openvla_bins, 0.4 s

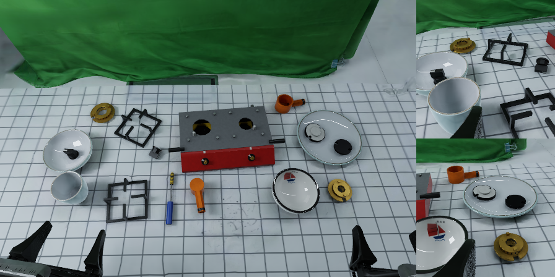R 329 180 493, 8 -70 71, 100 8 -4, 99. L -254 179 504, 14 -69 71, 99 16 -4, 99. Camera 676, 0 -49 -87

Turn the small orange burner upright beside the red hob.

128 128 128 128 128 128 255 147 116 123 79 150 125 111
